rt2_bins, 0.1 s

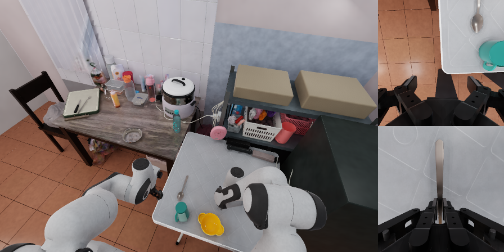R 425 -235 63, 0 0 -100, -49 -87 0, 8. L 333 208 208, 0 0 -100, -26 -97 0, 85. Camera -47 -11 1188, 69 4 -72, 10 -99 3

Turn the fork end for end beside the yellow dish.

0 127 126 122 128 128 145 254 128 128 128 128 128 128 0
